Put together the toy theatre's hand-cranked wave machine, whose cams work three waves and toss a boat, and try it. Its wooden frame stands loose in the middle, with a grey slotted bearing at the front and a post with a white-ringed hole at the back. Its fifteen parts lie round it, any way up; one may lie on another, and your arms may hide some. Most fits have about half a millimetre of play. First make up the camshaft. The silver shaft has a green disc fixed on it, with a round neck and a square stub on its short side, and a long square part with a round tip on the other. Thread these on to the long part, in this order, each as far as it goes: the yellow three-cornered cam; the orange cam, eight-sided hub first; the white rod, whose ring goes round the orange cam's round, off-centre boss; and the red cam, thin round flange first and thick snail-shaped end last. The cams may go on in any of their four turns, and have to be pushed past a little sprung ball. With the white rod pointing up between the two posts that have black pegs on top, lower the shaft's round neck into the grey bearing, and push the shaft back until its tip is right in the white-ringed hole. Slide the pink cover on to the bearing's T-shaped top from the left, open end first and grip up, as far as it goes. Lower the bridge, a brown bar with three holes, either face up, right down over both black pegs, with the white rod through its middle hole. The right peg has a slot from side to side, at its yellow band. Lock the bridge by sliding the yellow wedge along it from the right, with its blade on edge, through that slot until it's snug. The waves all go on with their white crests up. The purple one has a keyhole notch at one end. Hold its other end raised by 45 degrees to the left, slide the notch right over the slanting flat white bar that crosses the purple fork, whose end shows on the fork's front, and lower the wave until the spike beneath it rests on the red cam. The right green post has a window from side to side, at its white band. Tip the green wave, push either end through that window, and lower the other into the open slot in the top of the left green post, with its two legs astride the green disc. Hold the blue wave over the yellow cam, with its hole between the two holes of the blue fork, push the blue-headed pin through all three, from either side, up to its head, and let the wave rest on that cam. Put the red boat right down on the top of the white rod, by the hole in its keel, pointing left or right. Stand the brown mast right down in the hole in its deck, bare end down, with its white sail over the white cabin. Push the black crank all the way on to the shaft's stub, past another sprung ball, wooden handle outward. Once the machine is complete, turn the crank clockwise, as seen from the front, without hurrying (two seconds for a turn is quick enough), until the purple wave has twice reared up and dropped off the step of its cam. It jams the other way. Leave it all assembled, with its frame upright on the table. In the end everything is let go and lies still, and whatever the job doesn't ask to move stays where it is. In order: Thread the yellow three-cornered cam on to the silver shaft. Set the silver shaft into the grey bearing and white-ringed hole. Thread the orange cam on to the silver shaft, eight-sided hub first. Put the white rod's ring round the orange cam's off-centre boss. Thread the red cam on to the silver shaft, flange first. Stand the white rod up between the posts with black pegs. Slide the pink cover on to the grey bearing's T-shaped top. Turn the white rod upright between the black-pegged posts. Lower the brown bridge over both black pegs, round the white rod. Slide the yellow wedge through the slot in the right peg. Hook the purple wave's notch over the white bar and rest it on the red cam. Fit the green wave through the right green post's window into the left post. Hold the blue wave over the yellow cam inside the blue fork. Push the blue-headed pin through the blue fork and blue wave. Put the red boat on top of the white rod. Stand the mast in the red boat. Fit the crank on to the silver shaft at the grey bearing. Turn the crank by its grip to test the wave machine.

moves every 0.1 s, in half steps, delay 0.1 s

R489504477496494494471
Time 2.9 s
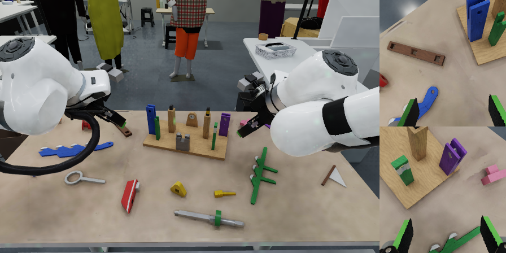C537 R550605388477582552577482562088e605503262 L441603391520582554588510453088e396504259

R478508455491490488471
R471506436489486485473
R473504435489486483484
R477508443489486485493
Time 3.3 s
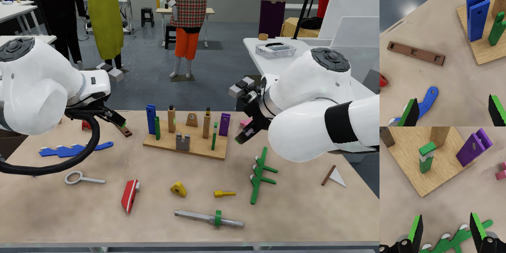C537 R545607379480587545569480569061e606504258 L441603391520582554588510453088e396504259

R475508443489486485500
R473506441487486487500
R475506441487486487500
R473506443489486487500
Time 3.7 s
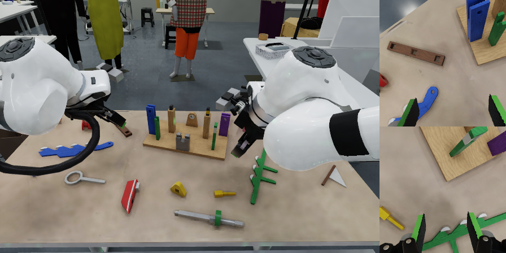C537 R540609366485592535559480578058e607505254 L441603391520582554588510453088e396504259

R473508441487484487500
R473506441487486487500
R473504443487486489500
R473506441487484489500
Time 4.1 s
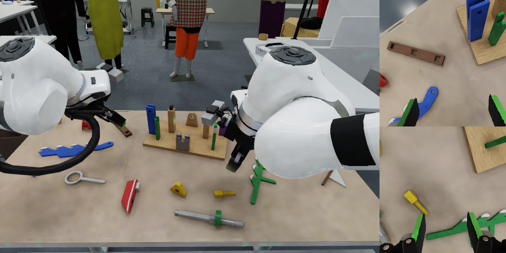C537 R534611354490596525548482586058e608505253 L441603391520582554588510453088e396504259

R471508440486484491500
R471506442484484491500
R471508440484482491500
R471508442484484491500
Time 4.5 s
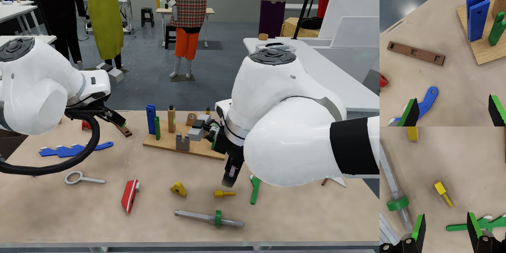C537 R529613342495599514536488593058e609505254 L441603391520582554588510453088e396504259

R473508449486486491500
R476508455486488493500
R478506461488490495500
R484504467492490496500
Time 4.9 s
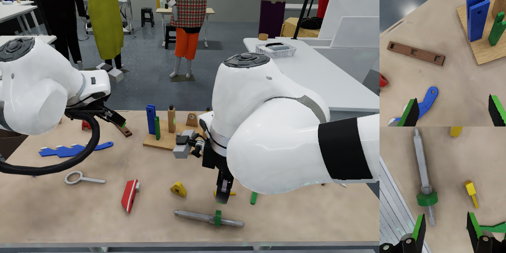C537 R523614331500600505526496597058e607504257 L441603391520582554588510453088e396504259

R489502477494492496500
R491510486496496498500
R496516494
R496518494498498500500
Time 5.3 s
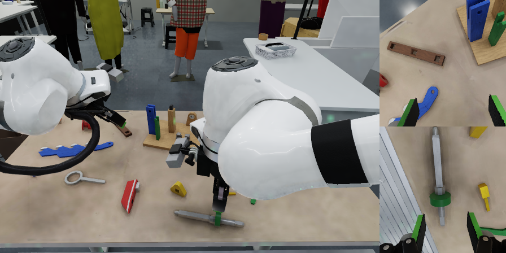C537 R522616327502600501521498598058e606504258 L441603391520582554588510453088e396504259

R496516494
R494514494498498500500
R496514496
R496514494498498500500
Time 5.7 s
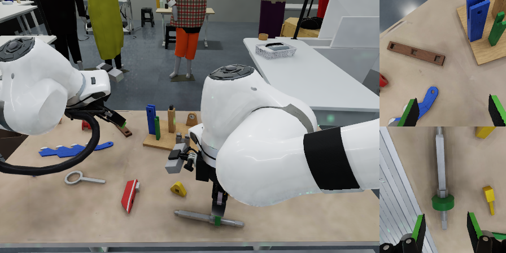C537 R521619326503600500520499598058e605504260 L441603391520582554588510453088e396504259

R498508496
R498502498
hold
hold
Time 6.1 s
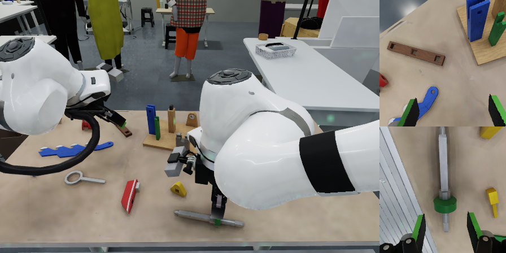C537 R521620325503600500519500598058e604503261 L441603391520582554588510453088e396504259

R498518500
R498536502
R500550502
R500542502
R500526502
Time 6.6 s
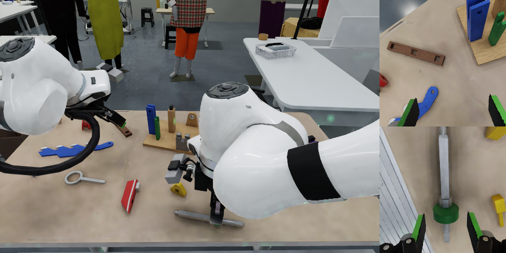C537 R521627325503600499519501598058e602503264 L441603391520582554588510453088e396504259

R500522502
R500522502
R502520502
R500516502
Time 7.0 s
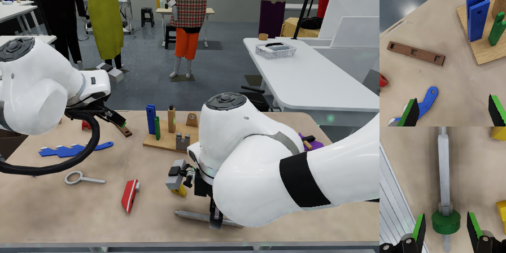C537 R521632325502600499519500598058e599503266 L441603391520582554588510453088e396504259

R502514502
R500512502
R500512502
R500510502
